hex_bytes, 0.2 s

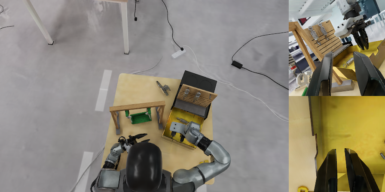R 230 1002 222, -9 100 3, 37 0 93, 10. L 32 940 194, 91 -28 30, 40 49 -78, 26. Camera 1073, 2 91 42, 100 -2 0

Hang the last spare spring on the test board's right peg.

7FE8718147D38058239BD800800800800800800AFC
